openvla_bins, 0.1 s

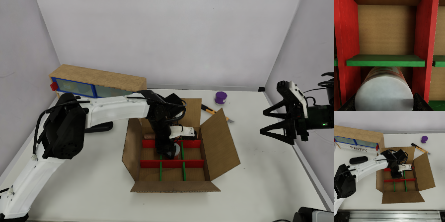R 275 29 566, -82 11 57, -43 55 -72, 83. L 14 145 773, 27 72 64, 3 66 -75, 67. Camera 678, 2 -74 -67

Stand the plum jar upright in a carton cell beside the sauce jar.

131 119 135 124 133 128 225 128 126 125 126 127 129 180
